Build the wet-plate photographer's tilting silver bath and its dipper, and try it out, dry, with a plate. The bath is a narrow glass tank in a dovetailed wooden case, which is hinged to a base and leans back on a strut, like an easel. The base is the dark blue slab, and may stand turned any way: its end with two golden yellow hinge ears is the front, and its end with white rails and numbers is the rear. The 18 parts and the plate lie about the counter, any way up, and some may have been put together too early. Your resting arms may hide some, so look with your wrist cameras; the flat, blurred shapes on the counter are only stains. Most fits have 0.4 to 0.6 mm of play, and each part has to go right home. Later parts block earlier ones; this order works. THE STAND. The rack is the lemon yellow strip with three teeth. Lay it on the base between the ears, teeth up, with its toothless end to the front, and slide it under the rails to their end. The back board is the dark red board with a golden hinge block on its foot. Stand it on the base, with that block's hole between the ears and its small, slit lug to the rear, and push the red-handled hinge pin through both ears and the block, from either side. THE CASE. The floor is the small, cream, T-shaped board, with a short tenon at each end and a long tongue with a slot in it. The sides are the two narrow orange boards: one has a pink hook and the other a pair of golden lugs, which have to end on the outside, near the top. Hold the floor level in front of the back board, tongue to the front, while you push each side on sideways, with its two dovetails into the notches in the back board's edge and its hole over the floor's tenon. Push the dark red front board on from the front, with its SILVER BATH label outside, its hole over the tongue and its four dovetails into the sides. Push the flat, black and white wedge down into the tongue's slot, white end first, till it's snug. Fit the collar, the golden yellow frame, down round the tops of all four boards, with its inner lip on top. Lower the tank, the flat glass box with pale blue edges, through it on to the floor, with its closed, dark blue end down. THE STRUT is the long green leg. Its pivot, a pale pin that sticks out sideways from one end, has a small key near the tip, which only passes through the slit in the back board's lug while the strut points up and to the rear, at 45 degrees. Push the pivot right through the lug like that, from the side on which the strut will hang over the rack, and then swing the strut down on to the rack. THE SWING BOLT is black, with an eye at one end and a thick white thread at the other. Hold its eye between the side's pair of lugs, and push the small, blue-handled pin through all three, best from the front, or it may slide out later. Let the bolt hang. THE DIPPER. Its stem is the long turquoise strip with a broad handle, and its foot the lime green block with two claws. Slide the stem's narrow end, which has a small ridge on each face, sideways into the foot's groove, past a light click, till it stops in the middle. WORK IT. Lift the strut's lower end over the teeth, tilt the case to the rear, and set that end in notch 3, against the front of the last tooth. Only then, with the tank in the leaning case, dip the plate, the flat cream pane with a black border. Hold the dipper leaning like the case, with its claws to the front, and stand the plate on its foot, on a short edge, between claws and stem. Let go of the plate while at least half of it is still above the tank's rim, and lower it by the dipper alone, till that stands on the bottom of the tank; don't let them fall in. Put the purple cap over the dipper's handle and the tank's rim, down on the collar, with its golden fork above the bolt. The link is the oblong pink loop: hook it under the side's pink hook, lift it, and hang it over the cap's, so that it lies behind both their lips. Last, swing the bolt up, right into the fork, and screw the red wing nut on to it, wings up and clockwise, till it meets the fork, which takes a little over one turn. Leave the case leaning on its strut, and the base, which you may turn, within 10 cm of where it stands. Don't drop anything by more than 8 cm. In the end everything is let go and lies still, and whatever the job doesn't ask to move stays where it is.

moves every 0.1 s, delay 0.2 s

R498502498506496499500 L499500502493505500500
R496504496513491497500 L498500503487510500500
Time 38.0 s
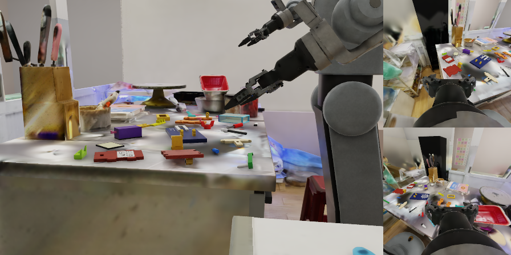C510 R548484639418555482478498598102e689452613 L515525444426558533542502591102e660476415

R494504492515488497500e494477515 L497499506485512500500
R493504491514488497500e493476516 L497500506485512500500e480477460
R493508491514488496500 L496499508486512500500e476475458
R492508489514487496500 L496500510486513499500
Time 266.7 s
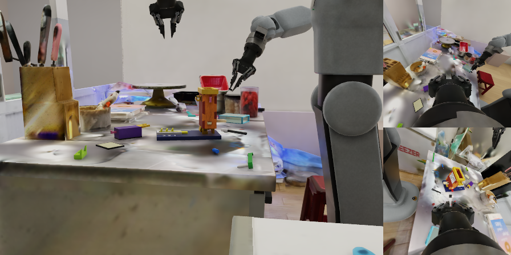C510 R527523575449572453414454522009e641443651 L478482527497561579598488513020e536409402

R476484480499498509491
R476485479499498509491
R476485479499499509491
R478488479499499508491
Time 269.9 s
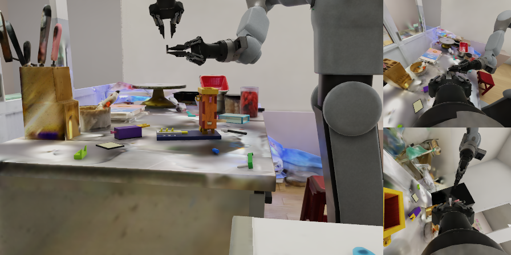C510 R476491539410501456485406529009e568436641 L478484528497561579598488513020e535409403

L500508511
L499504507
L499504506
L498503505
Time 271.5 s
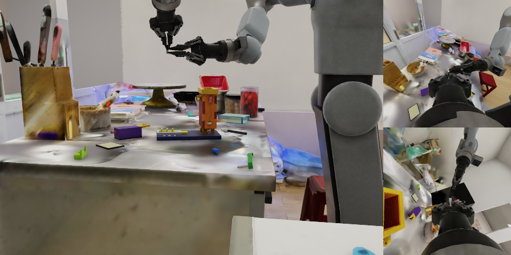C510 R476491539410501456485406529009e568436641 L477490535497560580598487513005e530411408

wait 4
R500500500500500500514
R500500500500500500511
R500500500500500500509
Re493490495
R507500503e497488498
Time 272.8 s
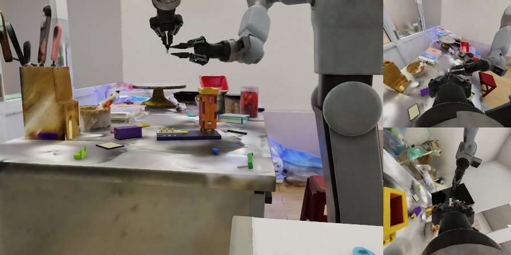C510 R480491541411501455485406529019e569433641 L477490536497560580598487513005e530411408

R508500506
R507500505e500492500
R506500504e499491499
R505500503
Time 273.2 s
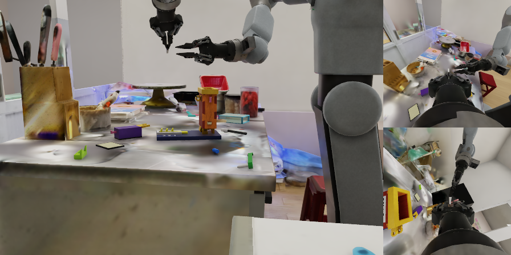C510 R484490543410500456485406529019e572432643 L477490536497560580598487513005e530411408

R505500503
R505500504
R504500504
R502500503
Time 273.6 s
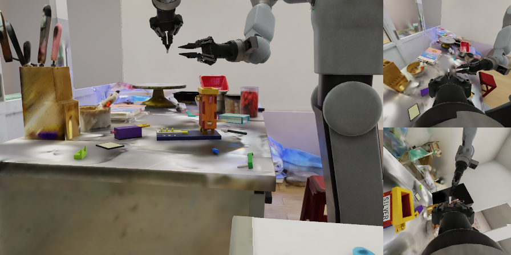C510 R486491543411501455485406529019e572431643 L477490536497560580598487513005e530411408

R501499502
hold
R500500502
R500500502
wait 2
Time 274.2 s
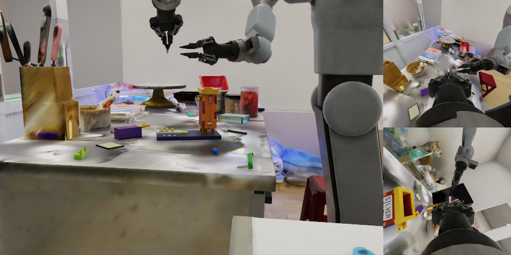C510 R486490544410501455485405529019e573430644 L477490536497560580598487513005e530410408

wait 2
R507502506507498497500 L512496496497503506495
R514505512514496495500 L525492491493506512495
R516511517513496496500 L531491494492508512495
R516521518511497497500 L530494497493508510495
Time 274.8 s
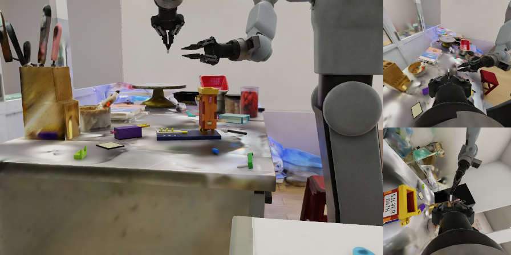C510 R490492547413510453480404517019e577426645 L482488533494565576600499509005e534408405

R515526517509498497500 L524497496494506509495
R514527515508498497500 L523497496494506509495
R514530515508497497500 L524498497494506509495
R512530515508498497500 L523498498494506508495
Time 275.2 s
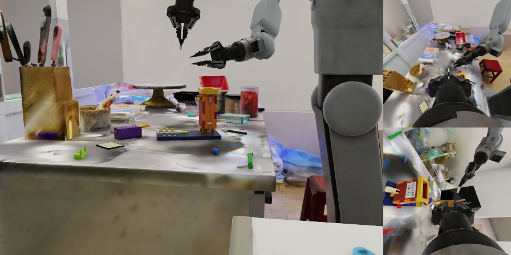C510 R496501552415519451476403505019e582421647 L490486531491570571599512501005e538404402

R510531516508498497500 L524500497493507508495
R511532514507497497500e503506502 L523500497493507508495
R510532514507498498500e502508502 L523501499494507508495
R510534514507498497500 L522502499493507508495e506480507
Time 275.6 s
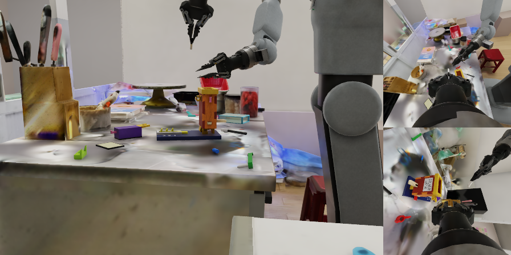C510 R501512556418527449472404494019e582421647 L498486529488575565597524491005e542400402

R511536512507497497500 L523503499492508508495e506476511
R510534511507497497500 L520503499493507508495
R509535510508497497500 L520505499493507507495
R508536509508496497500 L521506499492508507495
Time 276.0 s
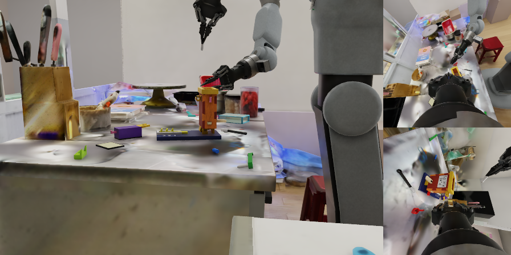C510 R505525561421535449469406484019e580424646 L506486529484579559592534479005e544393404

R508535508508496497500e491511497 L519505500492508507495e505474519
R505522506505497498500e497508500 L521506501491509508495e506468526
R501507503 L523509501489511509495
R499501501 L524513501488512509495
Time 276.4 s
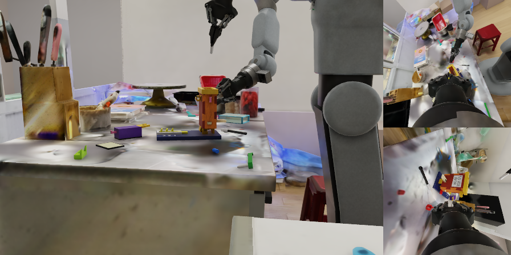C510 R508537563425542449467409474019e577426645 L513488528481584551584541465005e545385411

L522513502489512510495
L520514503488512509495e507466548
L519516504488512508495e510463557
L513517504488512508495
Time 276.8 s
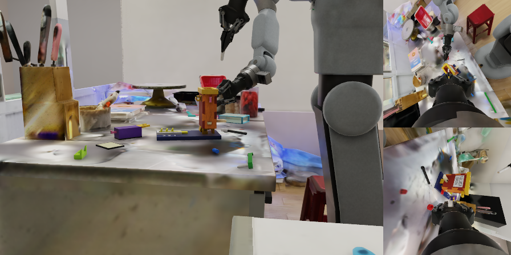C510 R508537564425542449467409474019e577426645 L522494529477589540571543444005e545374426

L513520504487512507495
L510520506487513507495e501487556
L508521508487513506495e501491556
L503522509488513506495
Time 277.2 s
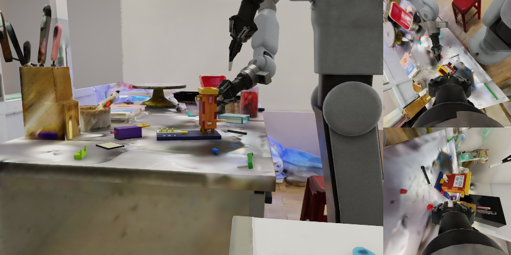C510 R508537564425542449467409474019e577427645 L527503531473593526553537424005e547365451

L500523509488513505495
L497525509487512504495
L495526512487512504495e470528535
L491528513488512504495e451546519
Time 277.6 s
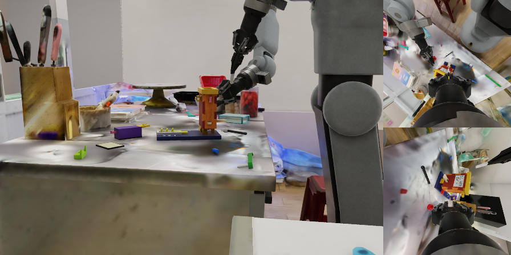C510 R508537564425542449467409474019e577427645 L526512533469594513534524409005e541370469

L491530514488511502495
L490526512490509501495
L490522512493507501495
L490518509493506501495
